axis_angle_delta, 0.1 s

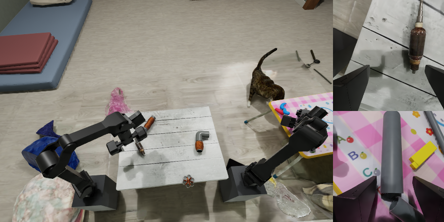R 271 -779 33, 39 -53 -76, -58 -78 25, 44. L 175 189 102, 0 1 -100, 46 -89 -1, 69. Camera -167 13 902, 56 -2 -83, -6 -100 -1

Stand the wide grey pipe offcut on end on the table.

right position: 0.2 -0.2 -0.4; rotation: 0.40 0.91 0.12 0.4; gripper: 4.7
left position: 0.0 0.0 0.0; rotation: -0.16 -0.19 0.97 0.1; gripper: 7.0
